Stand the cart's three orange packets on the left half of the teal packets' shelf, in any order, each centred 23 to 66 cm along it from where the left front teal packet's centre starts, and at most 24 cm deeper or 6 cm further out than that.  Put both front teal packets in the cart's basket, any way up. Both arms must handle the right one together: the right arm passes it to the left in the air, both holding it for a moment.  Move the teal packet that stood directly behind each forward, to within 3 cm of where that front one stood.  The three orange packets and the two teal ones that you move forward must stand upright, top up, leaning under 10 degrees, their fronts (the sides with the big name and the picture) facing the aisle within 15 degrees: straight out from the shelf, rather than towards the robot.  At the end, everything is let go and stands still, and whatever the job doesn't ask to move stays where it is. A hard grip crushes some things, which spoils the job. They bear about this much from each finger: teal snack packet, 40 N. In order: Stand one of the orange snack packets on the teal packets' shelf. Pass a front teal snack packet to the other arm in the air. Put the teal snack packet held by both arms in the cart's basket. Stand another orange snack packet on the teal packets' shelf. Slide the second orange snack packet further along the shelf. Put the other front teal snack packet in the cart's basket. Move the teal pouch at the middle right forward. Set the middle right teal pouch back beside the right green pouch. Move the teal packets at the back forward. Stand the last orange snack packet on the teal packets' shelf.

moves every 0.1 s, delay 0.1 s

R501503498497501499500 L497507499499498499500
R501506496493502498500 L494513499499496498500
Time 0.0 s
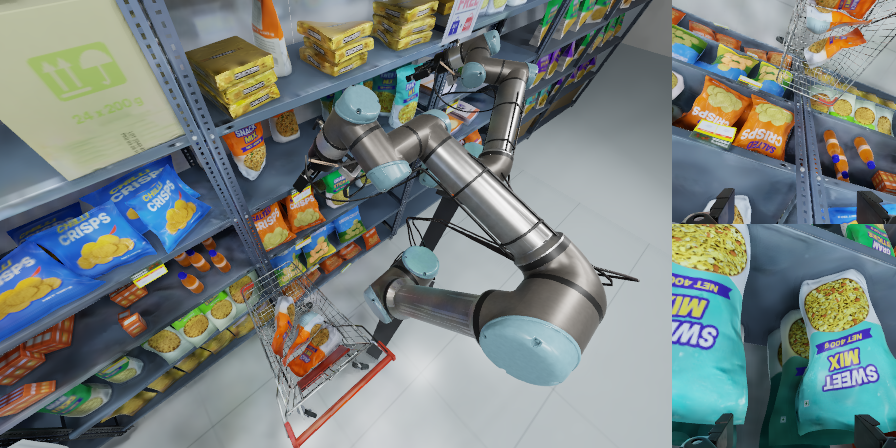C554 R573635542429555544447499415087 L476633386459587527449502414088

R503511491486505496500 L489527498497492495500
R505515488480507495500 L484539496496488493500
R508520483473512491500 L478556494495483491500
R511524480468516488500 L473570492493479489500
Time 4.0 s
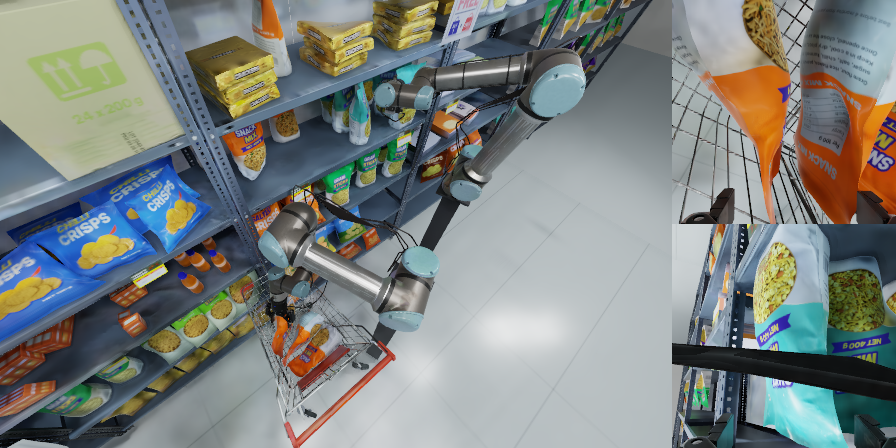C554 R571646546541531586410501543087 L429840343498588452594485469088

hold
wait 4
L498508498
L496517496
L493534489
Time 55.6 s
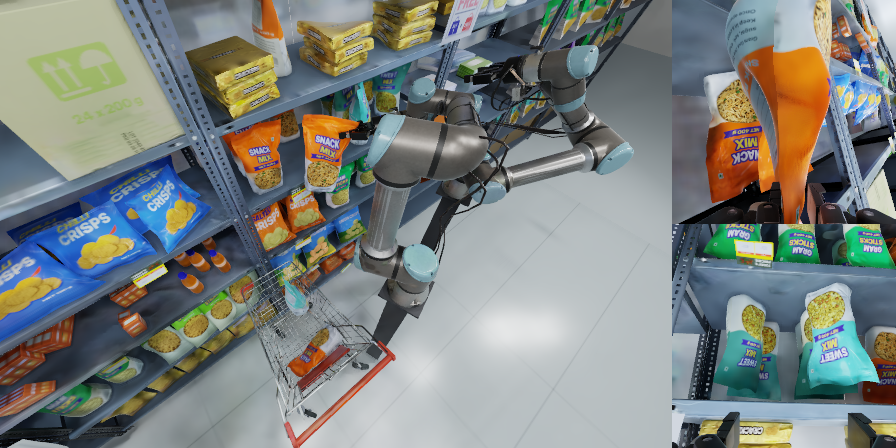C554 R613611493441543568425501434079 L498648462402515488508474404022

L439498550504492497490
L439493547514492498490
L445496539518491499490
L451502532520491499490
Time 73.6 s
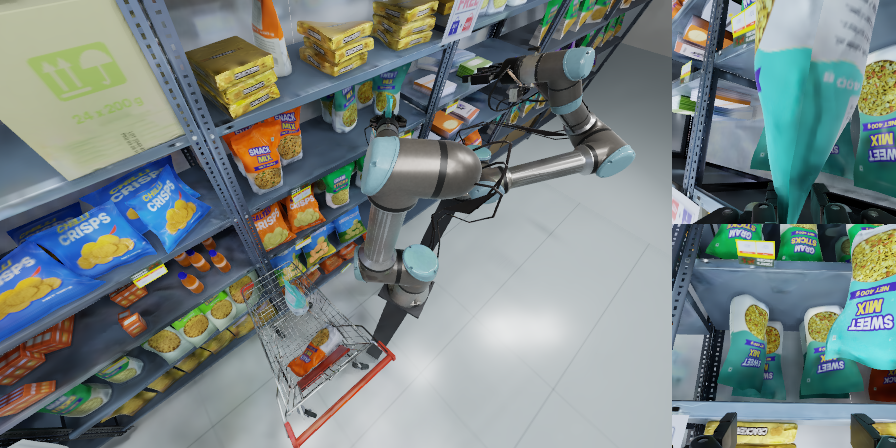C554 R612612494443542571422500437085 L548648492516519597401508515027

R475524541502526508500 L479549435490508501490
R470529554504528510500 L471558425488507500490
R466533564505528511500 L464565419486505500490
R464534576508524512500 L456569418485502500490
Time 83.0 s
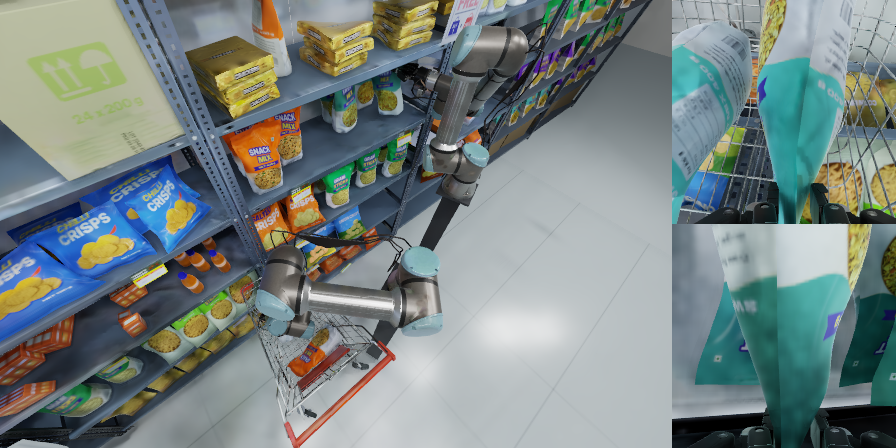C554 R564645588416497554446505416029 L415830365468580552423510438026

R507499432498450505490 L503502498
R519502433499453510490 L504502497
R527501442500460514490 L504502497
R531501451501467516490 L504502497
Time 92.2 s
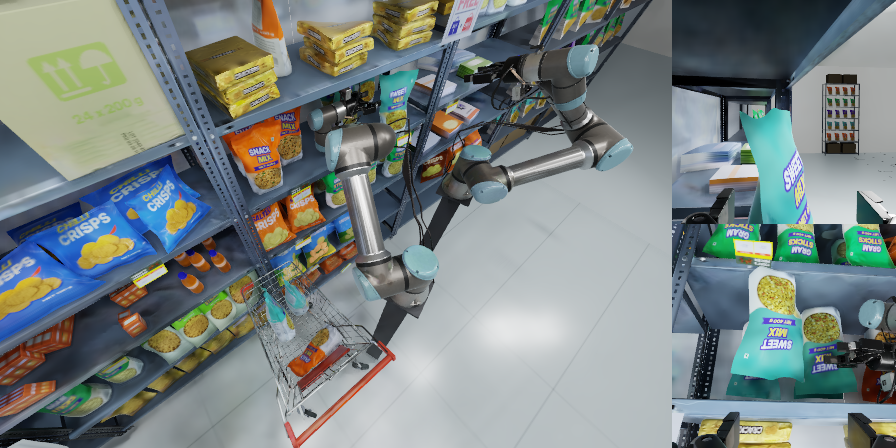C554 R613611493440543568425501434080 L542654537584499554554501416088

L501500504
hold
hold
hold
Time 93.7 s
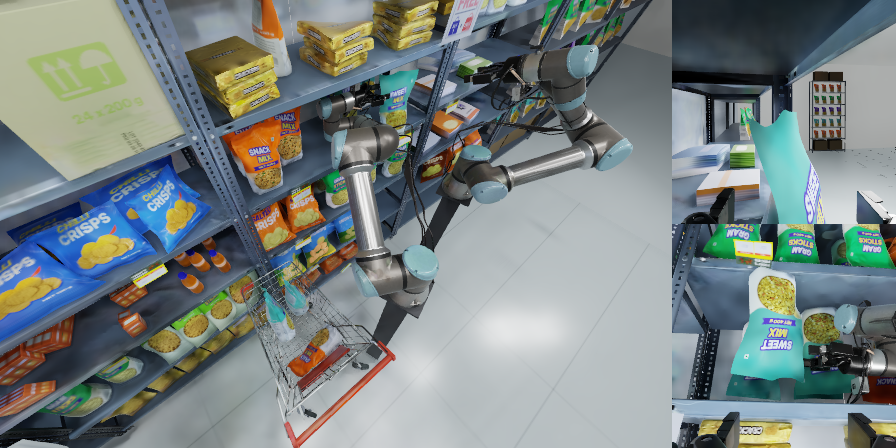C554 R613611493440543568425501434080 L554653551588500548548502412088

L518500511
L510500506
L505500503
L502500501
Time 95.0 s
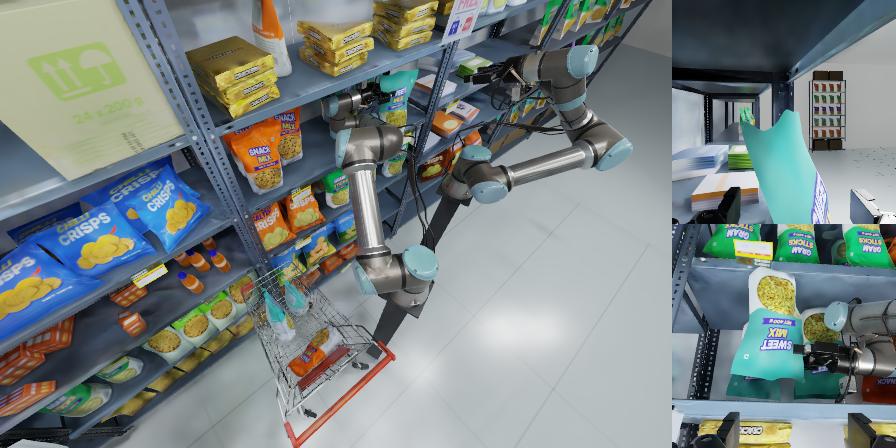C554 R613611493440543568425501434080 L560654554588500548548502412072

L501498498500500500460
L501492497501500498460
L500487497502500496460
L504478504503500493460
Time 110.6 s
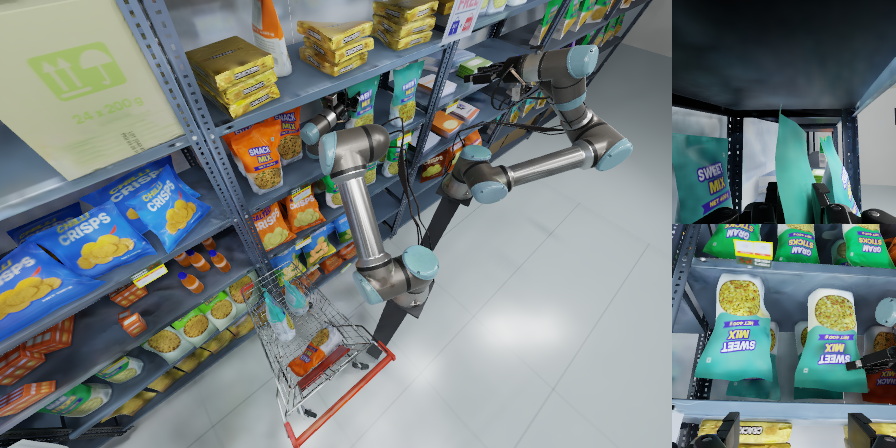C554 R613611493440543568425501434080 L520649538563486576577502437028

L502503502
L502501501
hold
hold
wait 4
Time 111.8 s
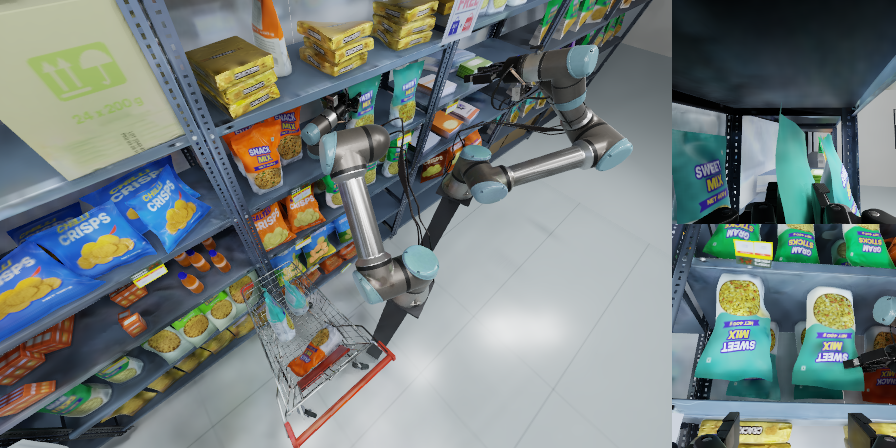C554 R613611493440543568425501434080 L521650538563486576577501436028

L495502493500499501532
L492502486499498501515
L483504472499496502500
L476504459498495502500
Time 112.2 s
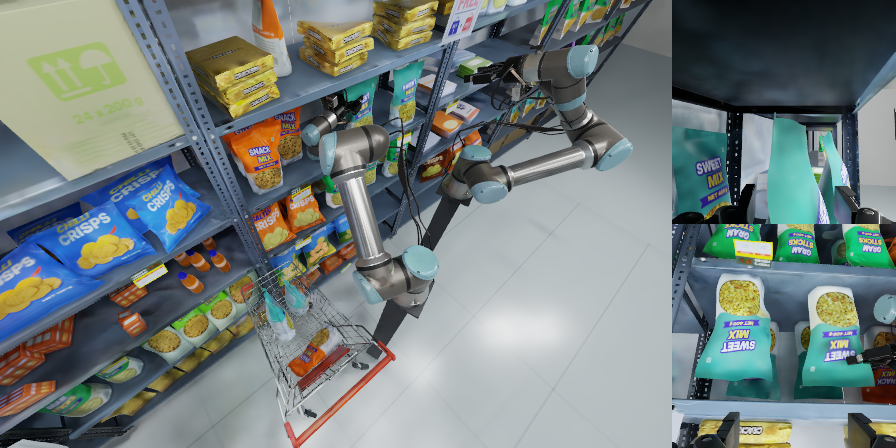C554 R613611493440543568425501434080 L520651537563487577577500437061

L466507442497492502500
L459510428496490503500
L454523419487488494500
L451535414479487486500
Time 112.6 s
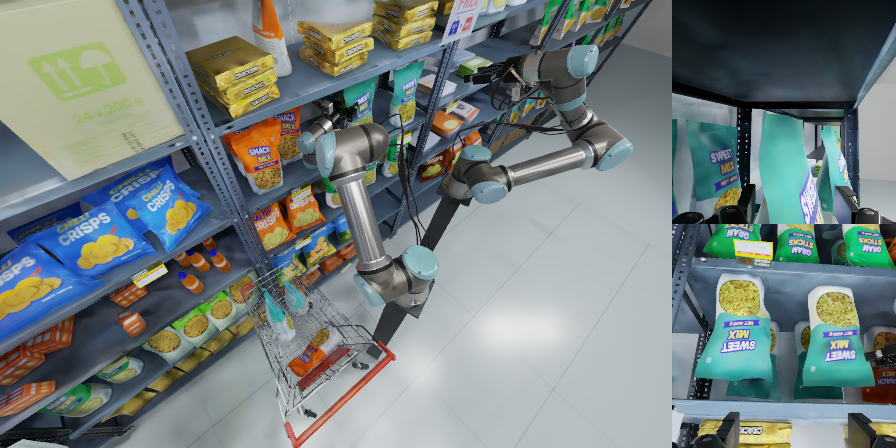C554 R613611493440543568425501434080 L513653525558490580581500441061

L454548417470487475500
L458556421465487466500
L463561426462486460500
L467563430462486456500
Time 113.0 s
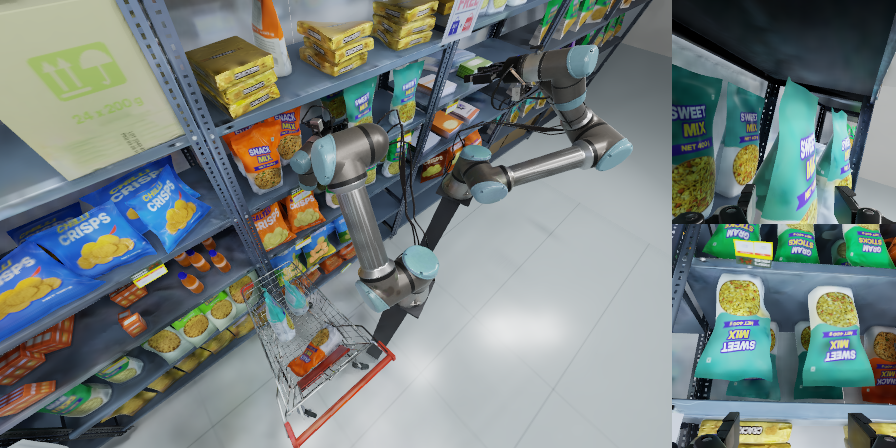C554 R613611493440543568425501434080 L502664506549499587584474453061

L470563434462484454500
L472562436463483453500
L474561437464482453500
L476559438465480452500
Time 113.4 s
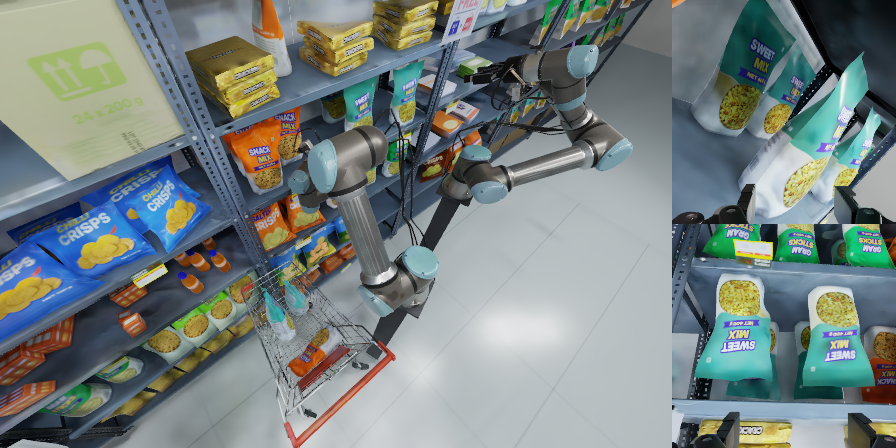C554 R613611493440543568425501434080 L494679490539511591571433478061

L477558439466479452500
L478558439467477452500
L478557440468475452500
L478557440469474452500
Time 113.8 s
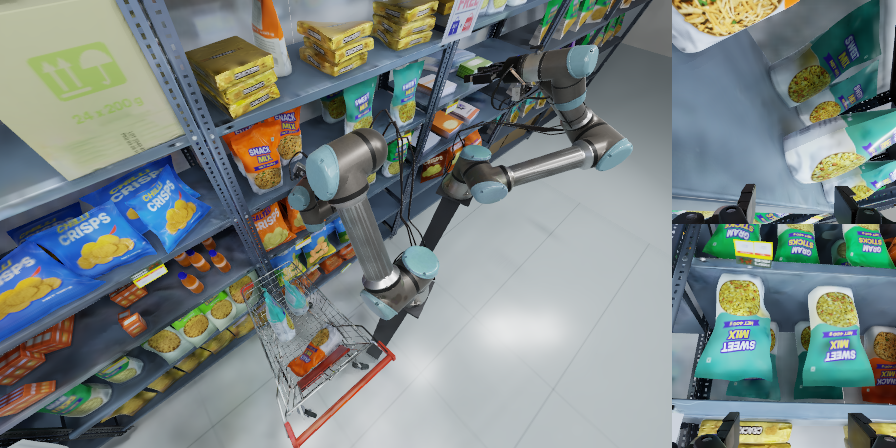C554 R613611493440543568425501434080 L488694476531524592539409511061

L478557440470472453500
L478557440471471453500
L478556440472469454500
L478556440473467454500
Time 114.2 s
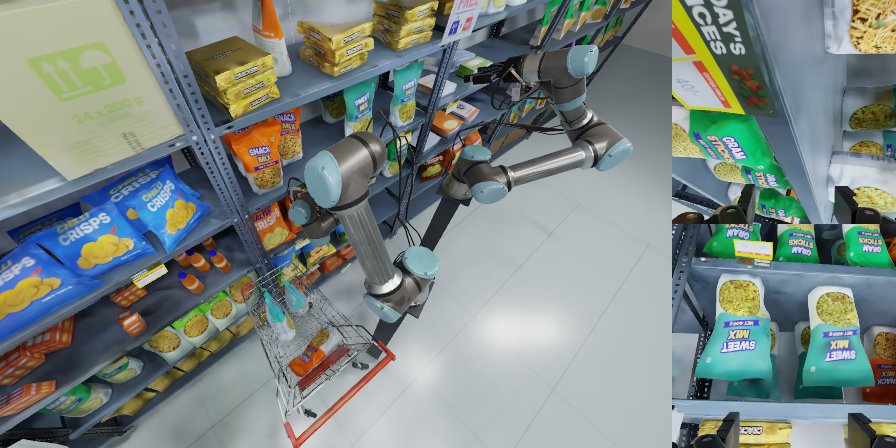C554 R613611493440543568425501434080 L483708462522537590496408539061

L477556441474466455500
L477556441474464455500
L476556440475463456500
L476557440475462457500
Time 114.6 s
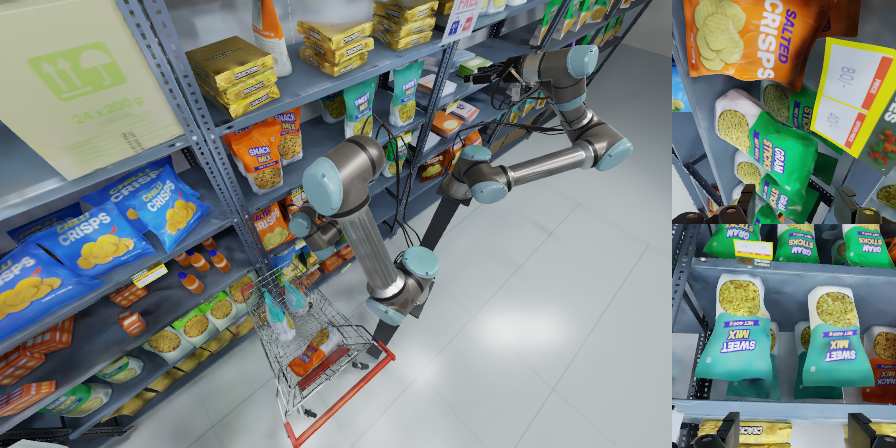C554 R613611493440543568425501434080 L478721448515550585451429550061

L475557439476460458500
L475558438476459459500
L475559437476458460500
L475560436477457461500
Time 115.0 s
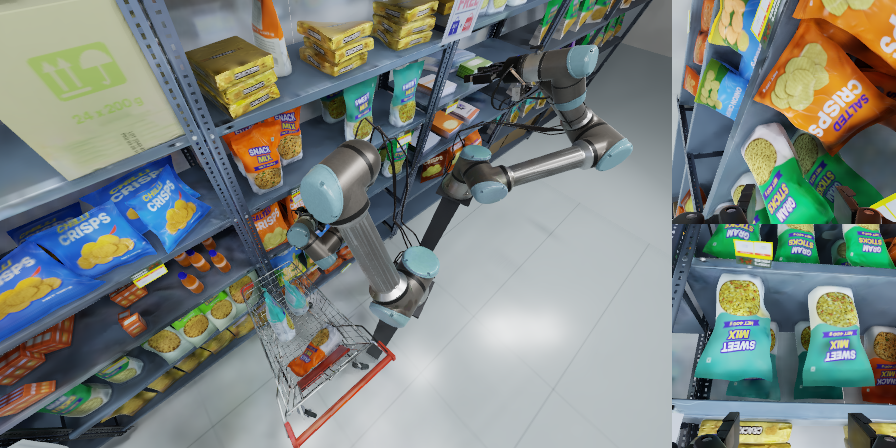C554 R613611493440543568425501434080 L472735434508563577416462540061

L475560435477456462500
L475561434477455463500
L475561432477453464500
L474561431477452465500
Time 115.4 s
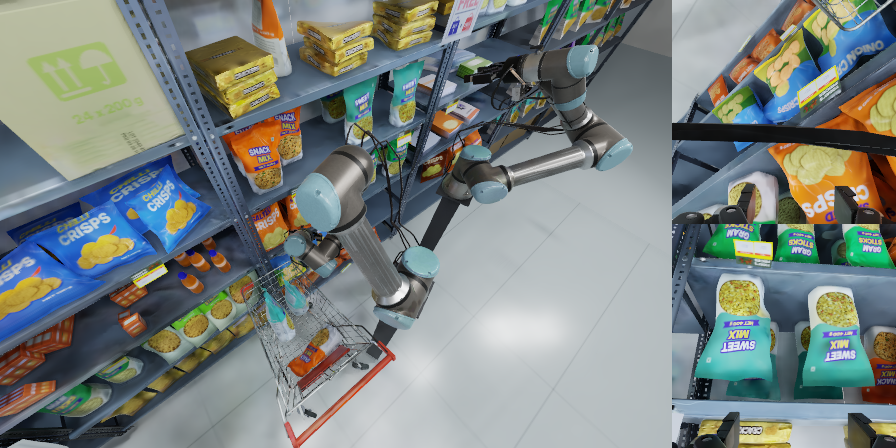C554 R613611493440543568425501434080 L466750419505575566400498510061

L475561429478451467500
L475561427478451468500
L476562424478450470500
L477562422477450471500
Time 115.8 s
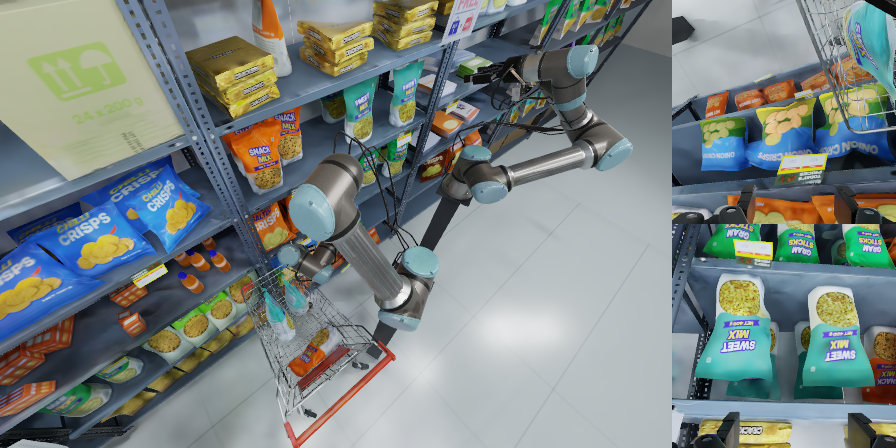C554 R613611493440543568425501434080 L459764402504585552408523468061

L479562420477449472500
L480562418476448474500
L482561416476447475500
L483561414476447477500
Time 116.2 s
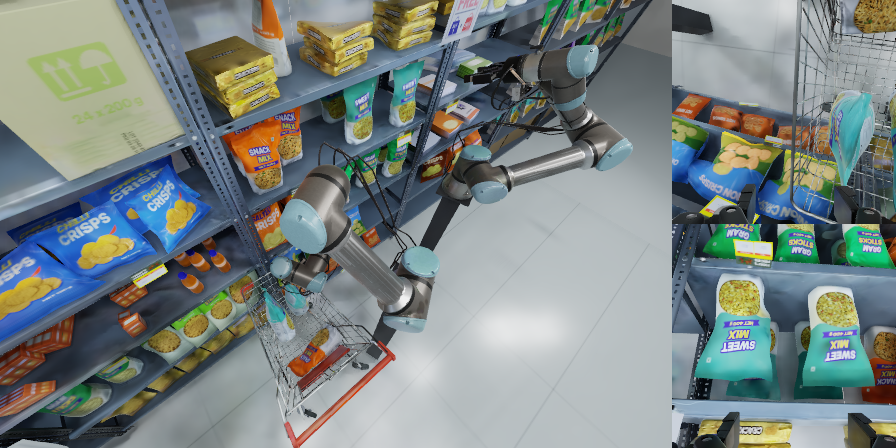C554 R613611493440543568425501434080 L454780383506593537437532429061

L485560411476446478500
L486560409475446479500
L488560407475446481500
L490559405474446482500
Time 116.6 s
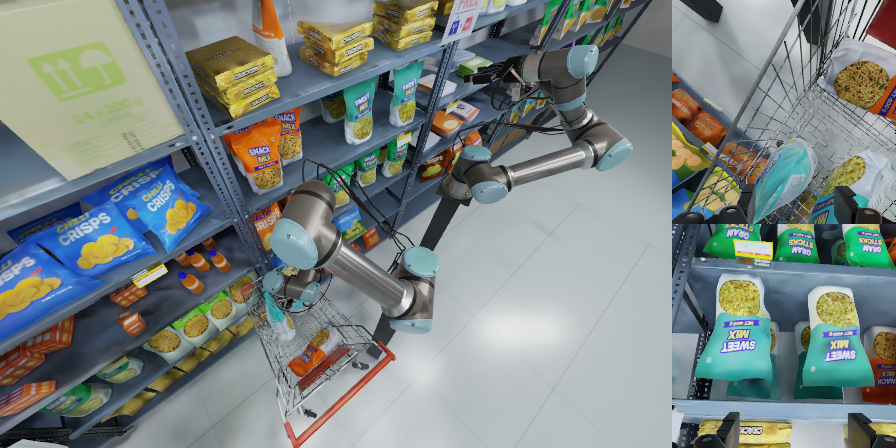C554 R613611493440543568425501434080 L450794363512597521481523405061

L493559403474445484500
L495559402473445486500
L498560403473446488500
L499560404473448489500
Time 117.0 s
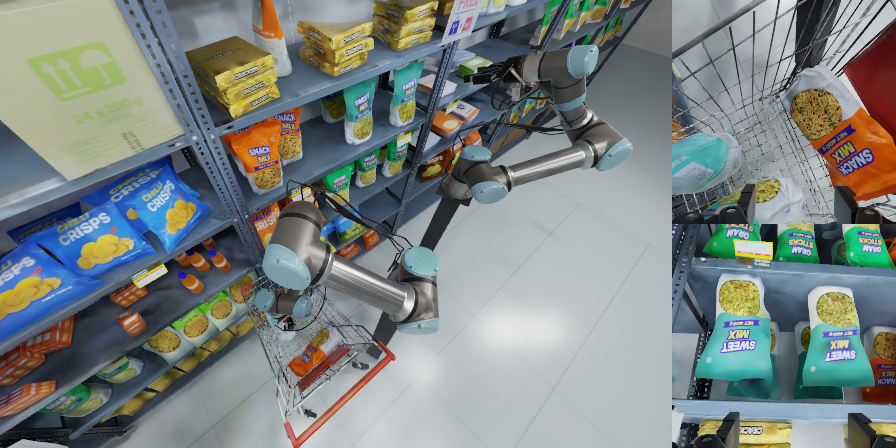C554 R613611493440543568425501434080 L448809340519598507527501404060

L502560412475453491500
L503560420478459493500
L505561439483470495500
L505561456489479497500
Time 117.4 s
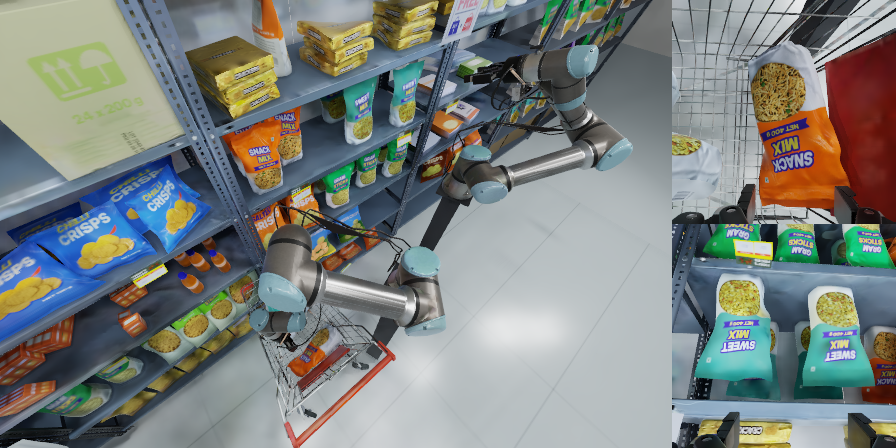C554 R613611493440543568425501434080 L448823319527596495562479424060

L505554471493488498500
L504545482496493499500
L503531490498497500500
L502519494
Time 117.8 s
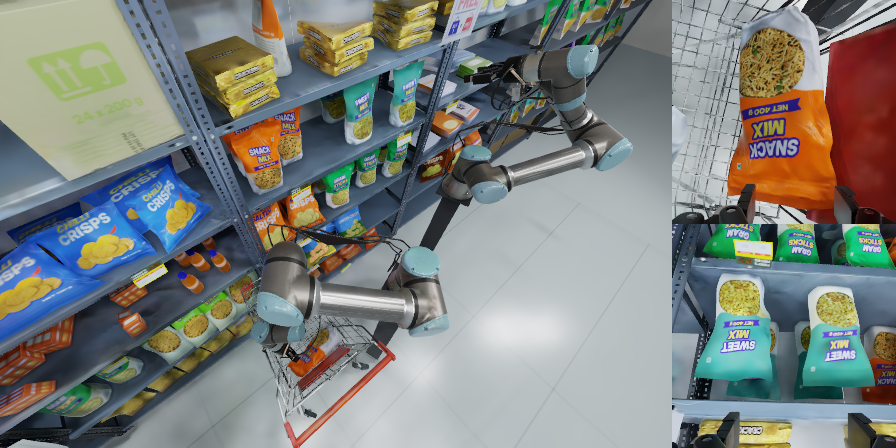C554 R613611493440543568425501434080 L449836311530595492570472435060

L501510497
L500505498
L500502498
hold
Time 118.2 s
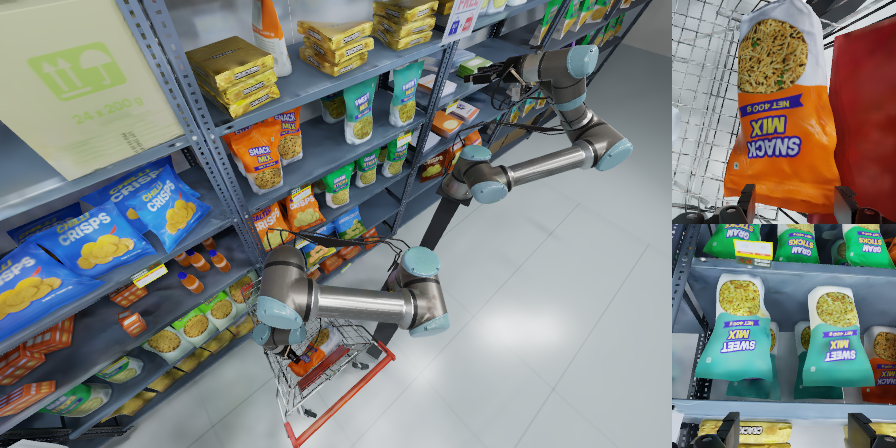C554 R613611493440543568425501434080 L449840310530595491571472435060

hold
hold
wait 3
L502503506502499499460
L505507512503499498460
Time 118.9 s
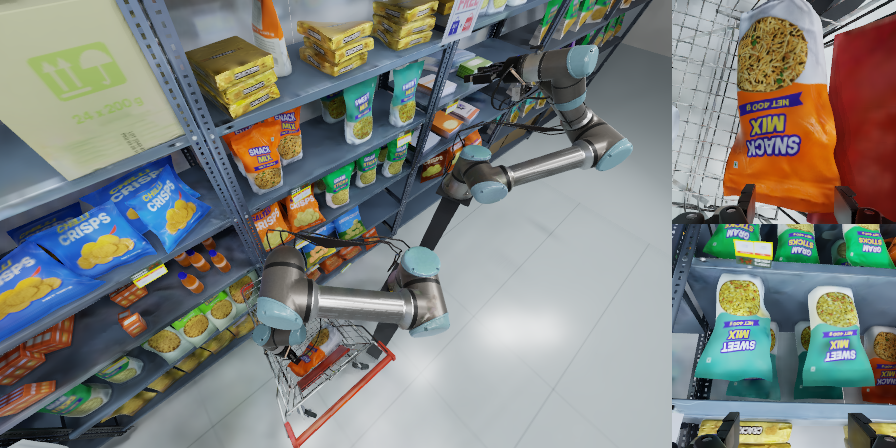C554 R613611493440543568425501434080 L449840309530595491571472435060

L511514524507498497460
L516521535510498496490
L522529546513497495460
L526533554515496494469
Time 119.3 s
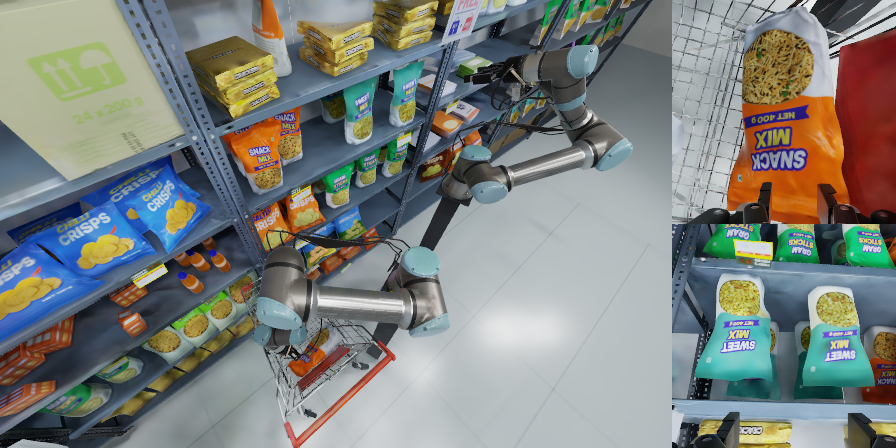C554 R613611493440543568425501434080 L451843314532595496571474435029

L529537559517496493484
L530538562518496492485
L531539564518495492489
L533538565518495492500
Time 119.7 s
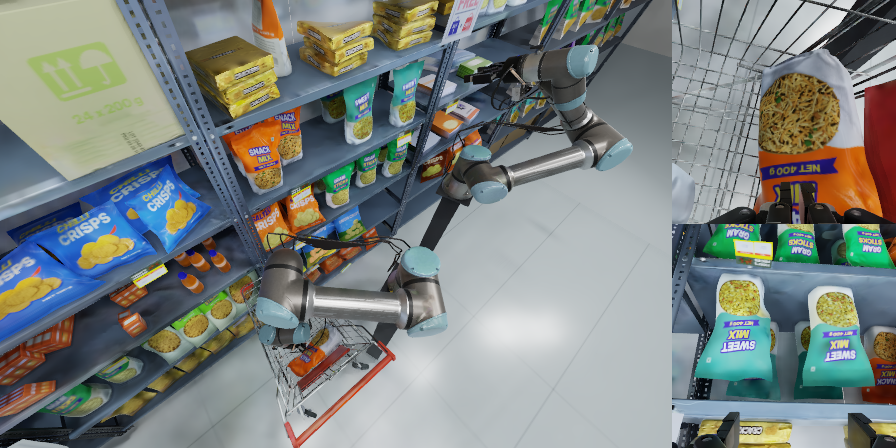C554 R613611493440543568425501434080 L458851327536593510572479434007

L534539564517495492500
L534539564516495491500
L536537564516496491500
L538535564515496491495
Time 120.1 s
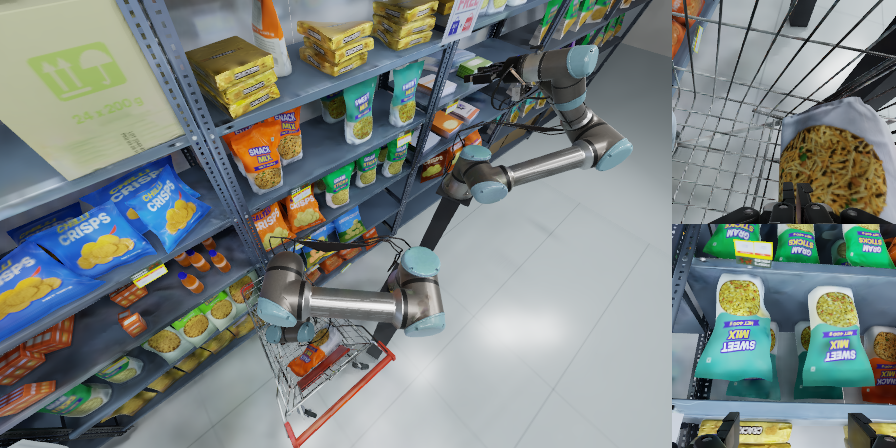C554 R613611493440543568425501434080 L466860342542587525574483434005

L531542553512497492514
L523550541509498494500
L513553527506498496500
L507553516504499497500
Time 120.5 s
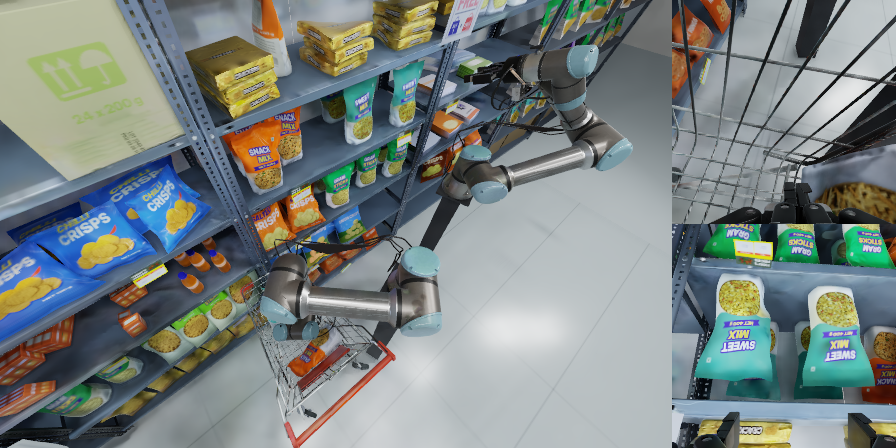C554 R613611493440543568425501434080 L473870355546581535574486435006

L507542506502499498496
L508531499501500499486
L511520494500500499486
L513512491500500500486
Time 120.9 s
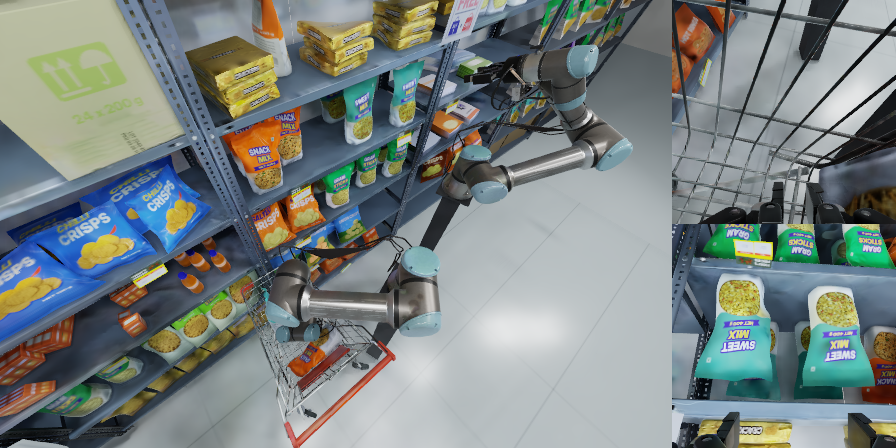C554 R613611493440543568425501434080 L474881358547580537575486435016

L515506488500500500493
L515503488
L516501487
L517501486
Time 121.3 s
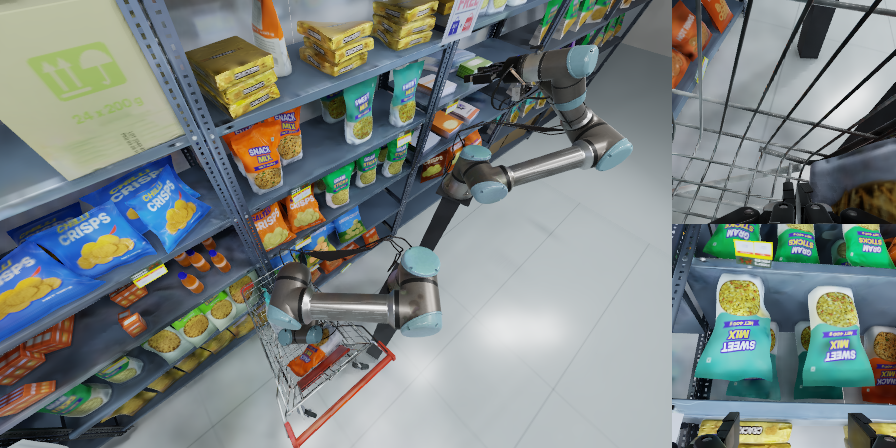C554 R613611493440543568425501434080 L477882356547580537575486435005

L514501489
L511502492
L504497497
L499492502
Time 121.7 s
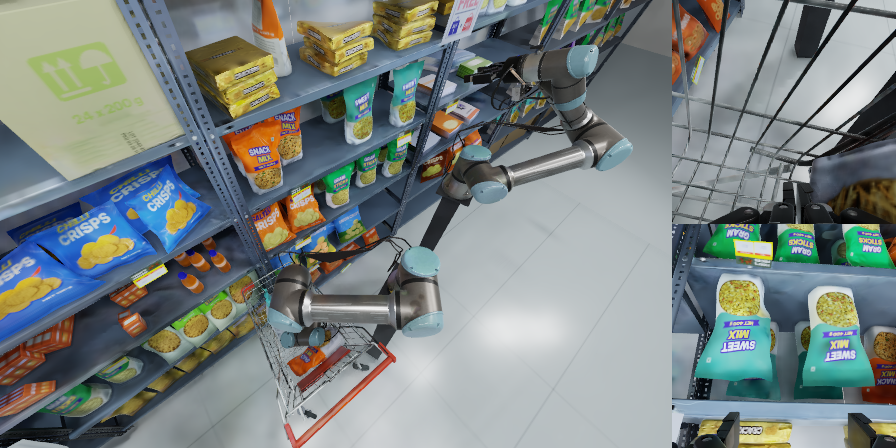C554 R613611493440543568425501434080 L479882353547580537575487435005

L492481504
L484472506
L481465503
L480461500
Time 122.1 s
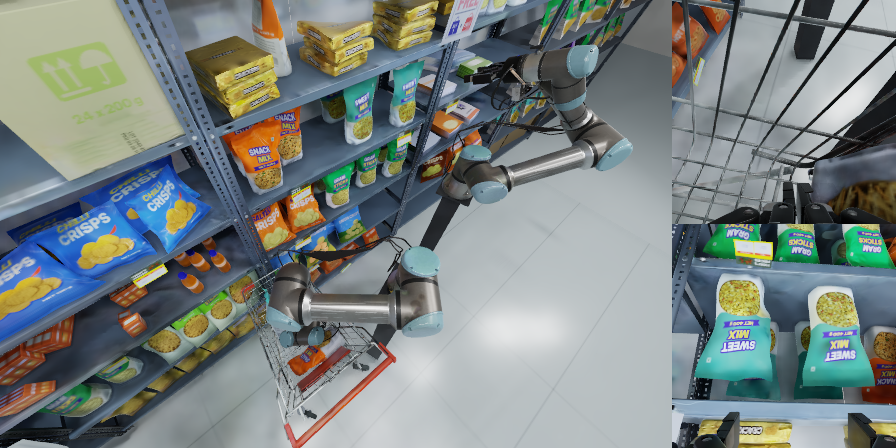C554 R613611493440543568425501434080 L478879353547580537575486435005

L483464497
L486469496
L491478496
L494486497
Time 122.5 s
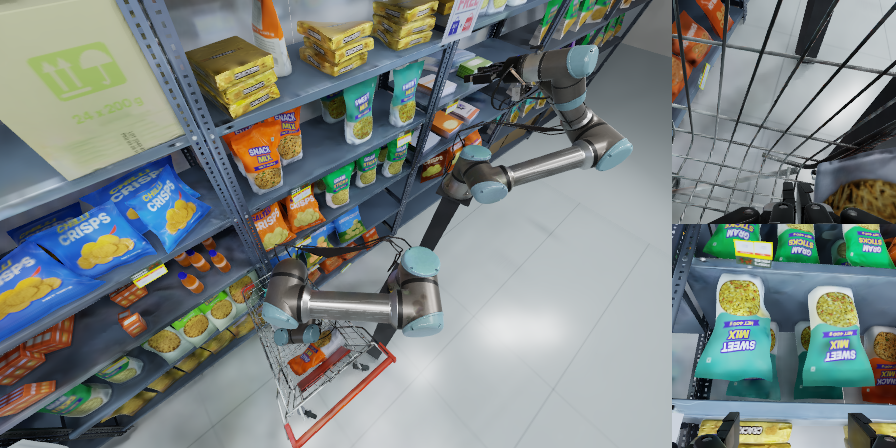C554 R613611493440543568425501434080 L474870353547580537574486435005

L497492499
L499496499
hold
hold
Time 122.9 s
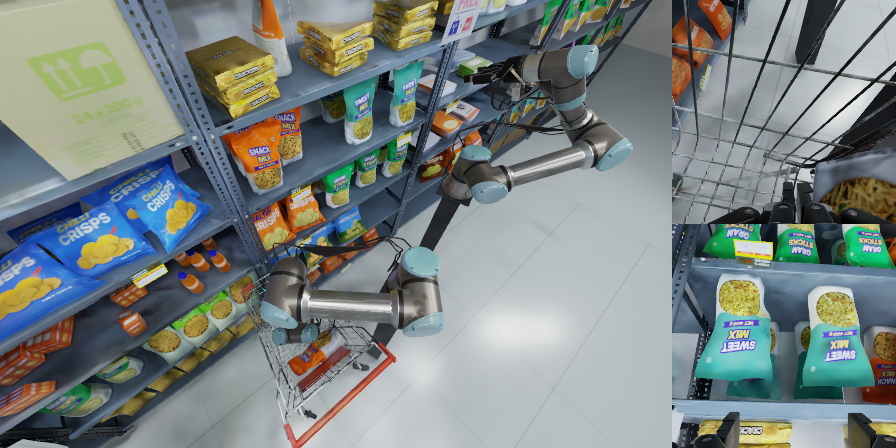C554 R613611493440543568425501434080 L473868353547580537574486435005

hold
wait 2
L497498497499501502540
L494495494498502504540
L489489486497504509540
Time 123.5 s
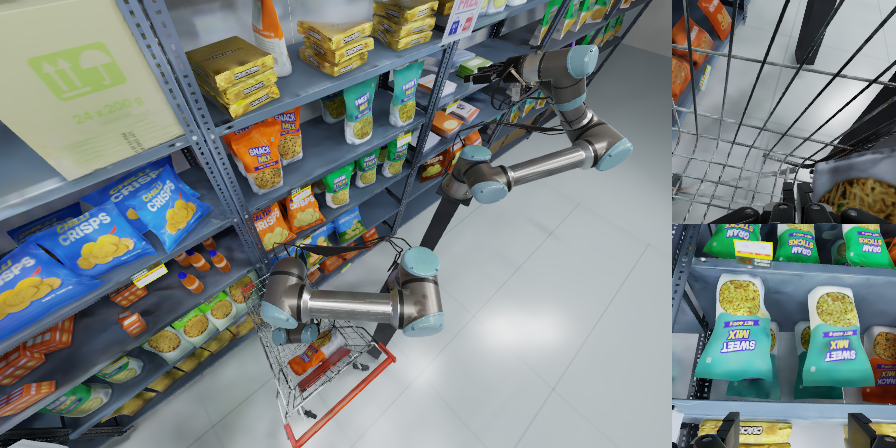C554 R613611493440543568425501434080 L473868352547580537574486435005

L484484480495506513540
L479478470493508518540
L475473461490509522531
L474468448486511526516
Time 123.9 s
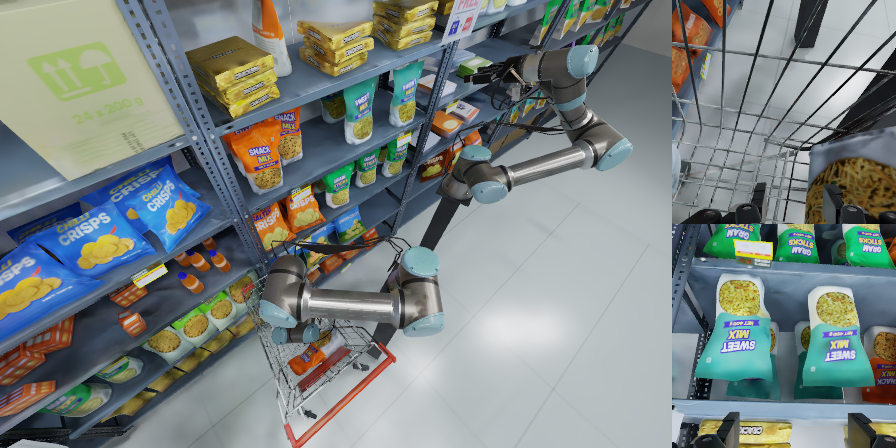C554 R613611493440543568425501434080 L470864348541585532573491432045

L473464437483512530515
L476464427479512530511
L479464420477512530500
L485470420477510527500
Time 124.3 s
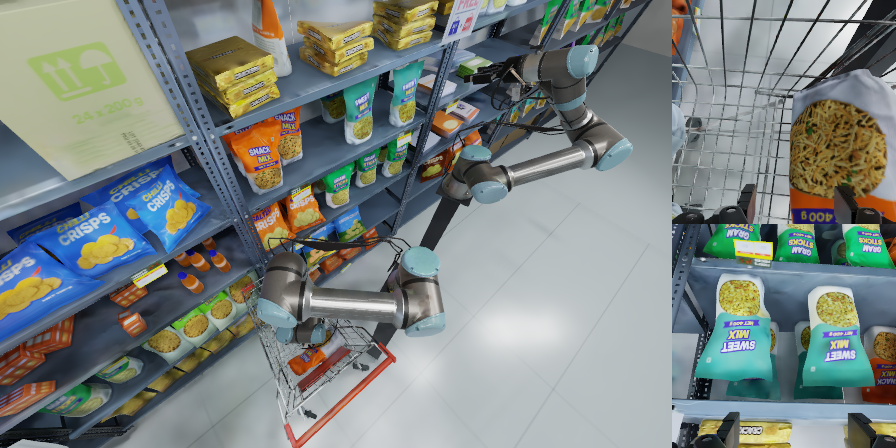C554 R613611493440543568425501434080 L463857334522596517567497426060

L489475422477508524500
L494486431481506519500
L497495440484504515500
L500505455489502509500
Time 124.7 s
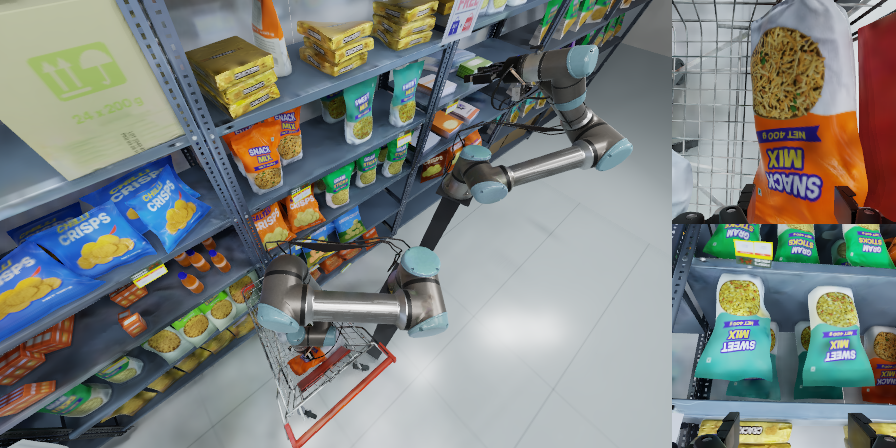C554 R613611493440543568425501434080 L460851315502600498562497421060

L502512467493501505500
L502512480496500503500
L501510489
L501506494
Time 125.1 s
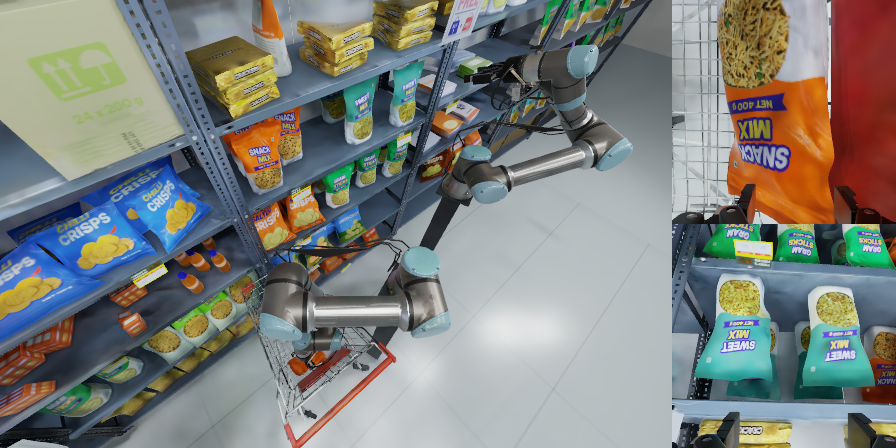C554 R613611493440543568425501434080 L460852306496599490561495421060

L500504497
L500502499
hold
hold
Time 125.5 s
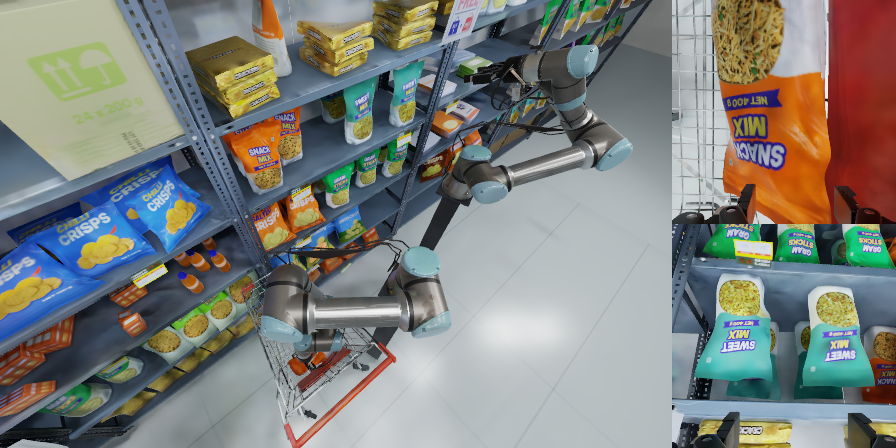C554 R613611493440543568425501434080 L460853305496599490561495421060

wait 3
L501500496500499500500
L502501492500496500500
L503503488500495500500
L503505486500494500500
L503509488500495500500
L502512491500496500500
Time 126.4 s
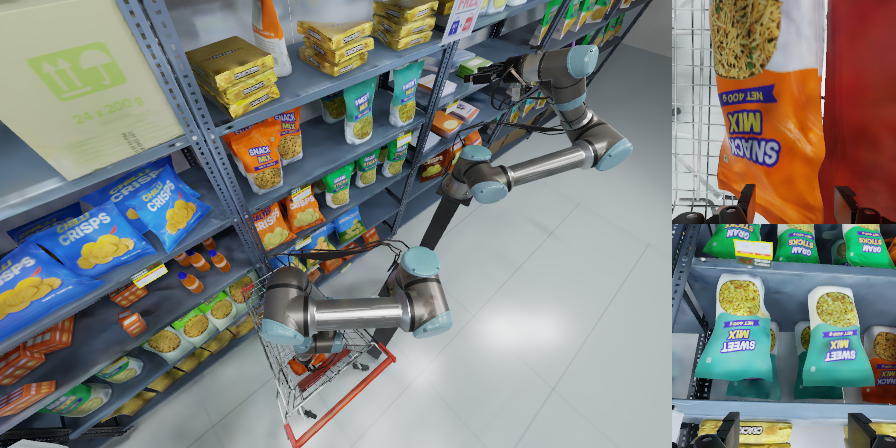C554 R613611493440543568425501434080 L461854303496599490564495423060

L500515495
L499517499
L498518501
L498518502
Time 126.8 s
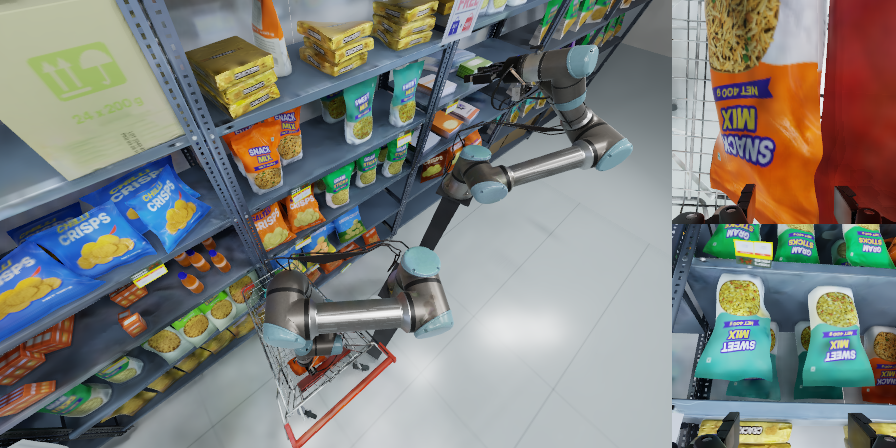C554 R613611493440543568425501434080 L461857302496599489566495425060

L498519502
L498519502
L498514502
L499510501
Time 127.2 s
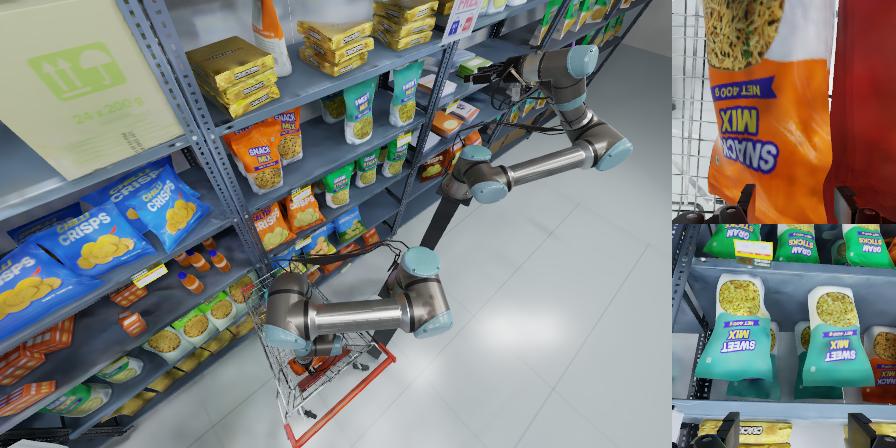C554 R613611493440543568425501434080 L460862302496599489566495425060

L497503505502500501500
L496497509504500502500
L494492515506500504500
L492488518507500506500
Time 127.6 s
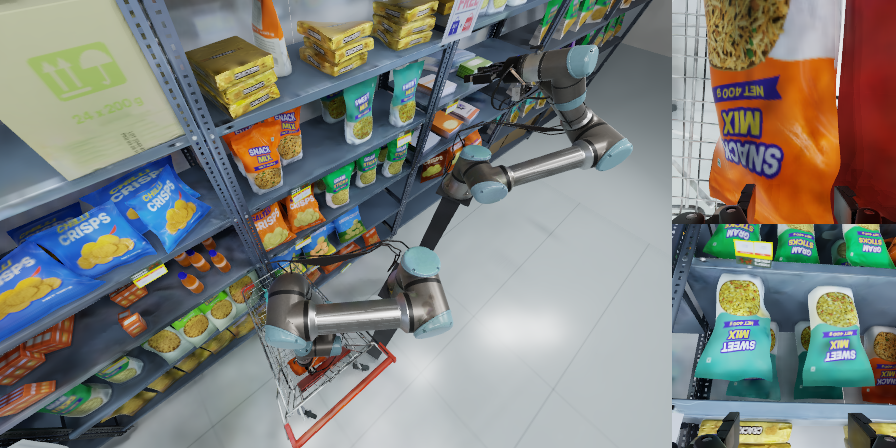C554 R613611493440543568425501434080 L460863303495599491566496425060

L491489522511501507500
L491492524514501506500
L493496526518502505500
L494498526520502505500
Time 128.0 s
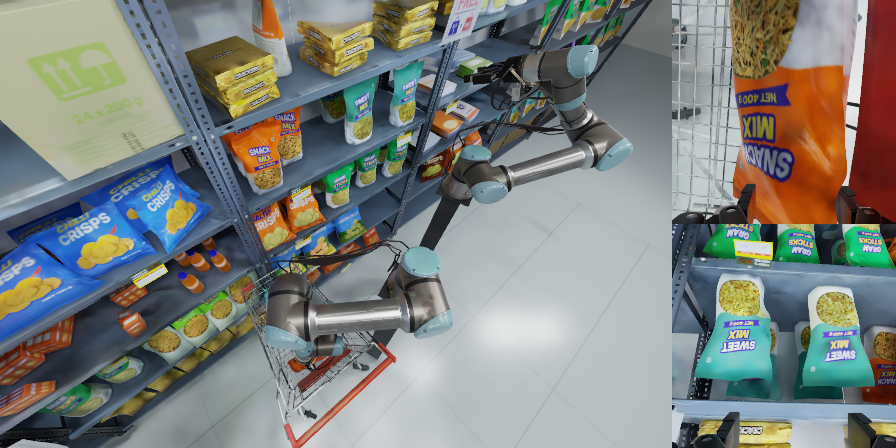C554 R613611493440543568425501434080 L458861308490600499566505425060

L494504524517502504500
L496510522513501503500
L497515519508501502500
L498518516505500501500
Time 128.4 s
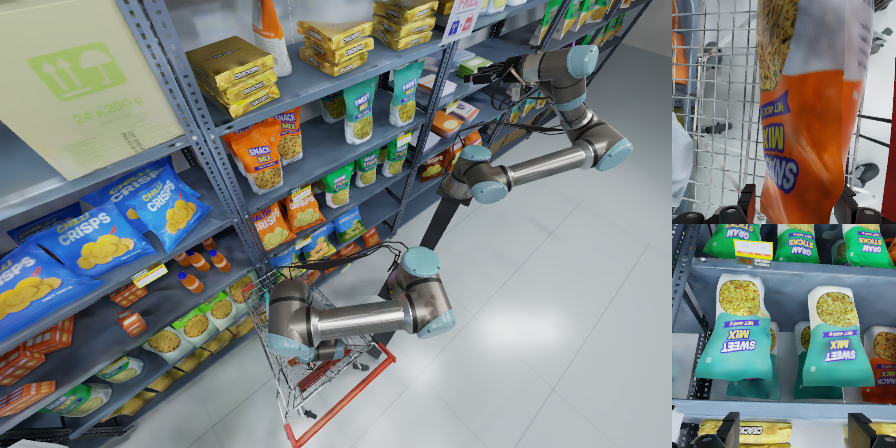C554 R613611493440543568425501434080 L457862314487598513564518426060

L498514511
L499510508
L499506505
L500503503
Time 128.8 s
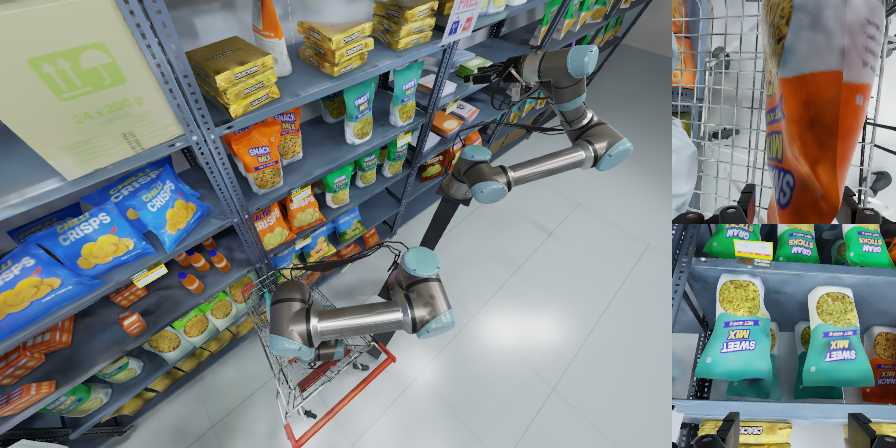C554 R613611493440543568425501434080 L456865317487598516564521426060

L500501502
hold
hold
hold
L499500501500500500460
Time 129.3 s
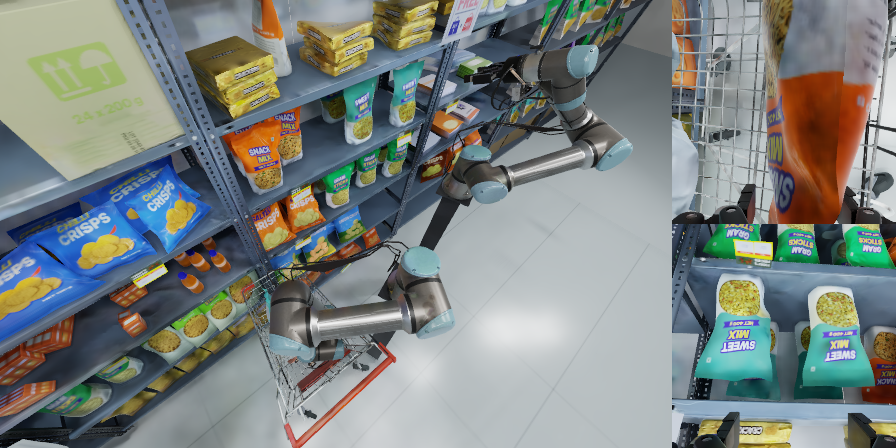C554 R613611493440543568425501434080 L456866317486598516564521426060

L498500502500500500460
L497499503499500500460
L496499504
L496499504499500500460
